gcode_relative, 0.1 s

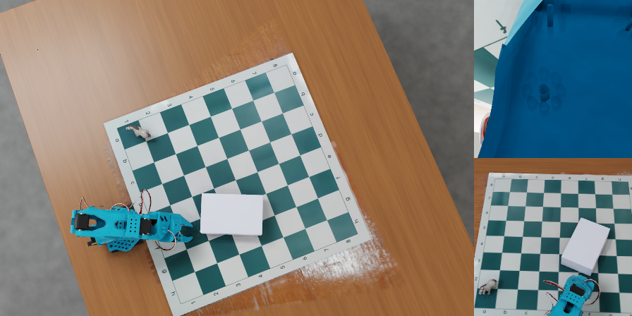R 136 -64 21, 52 -19 -83, 35 94 1, 20. Camera 218 -160 1498, 6 16 -99, 95 -32 0

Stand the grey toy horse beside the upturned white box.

G91 G1 X-1.5 Y12.3 Z9.7 A-1.0 B2.2 C6.4 S21.5
